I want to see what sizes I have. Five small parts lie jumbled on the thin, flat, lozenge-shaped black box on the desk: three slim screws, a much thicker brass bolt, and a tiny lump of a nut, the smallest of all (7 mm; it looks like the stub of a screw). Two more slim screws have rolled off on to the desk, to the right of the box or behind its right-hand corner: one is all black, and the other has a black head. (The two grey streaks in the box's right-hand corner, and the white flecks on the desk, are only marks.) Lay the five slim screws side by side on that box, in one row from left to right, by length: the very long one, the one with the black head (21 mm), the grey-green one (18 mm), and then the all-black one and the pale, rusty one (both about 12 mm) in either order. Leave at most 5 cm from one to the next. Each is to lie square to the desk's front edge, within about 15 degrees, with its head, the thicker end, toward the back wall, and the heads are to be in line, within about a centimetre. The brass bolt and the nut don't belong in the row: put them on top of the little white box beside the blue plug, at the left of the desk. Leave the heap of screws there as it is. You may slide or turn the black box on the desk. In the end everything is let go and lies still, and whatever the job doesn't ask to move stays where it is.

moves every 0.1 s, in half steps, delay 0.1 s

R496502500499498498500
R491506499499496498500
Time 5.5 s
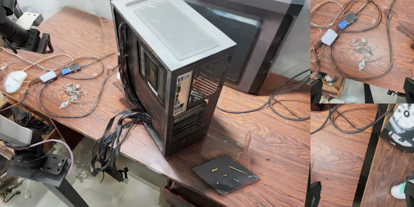C552 R651631346509589545598501479090 L398628409512587547597499476090

R467522494493482492500
R444536490488468486500
R406556482482446477460
R388568474479432470460
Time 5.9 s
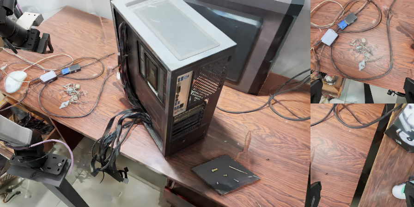C552 R644636346506591541599497490080 L398628409512587547597499476090

R371580470475420465460
R370586472474416463472
R371590474475414465481
R374592475477412468495
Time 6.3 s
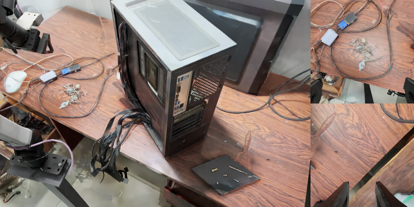C552 R621649341503595530592486538025 L398628409512587547597499476090

R371594481477410470500
R368596482477408475500
R363596482478406478500
R361596481478406483500
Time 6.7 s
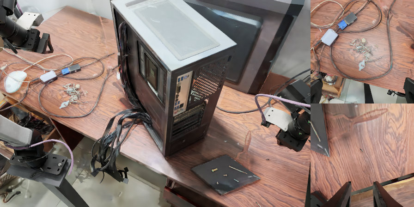C552 R599665337504598517559484579023 L398628409512587547597499476090

R357596478478402489500
R353598477478400494500
R354588479478402500500
R353578482478404504500
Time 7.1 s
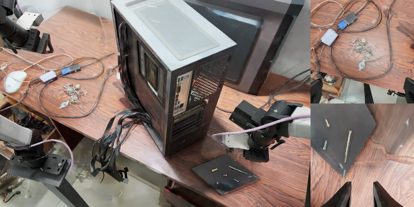C552 R577682334507600507512492599023 L398628409512587547597499476090

R377558485481420507500
R403544485484434509500
R444524484487456505500
R469510487491470504500
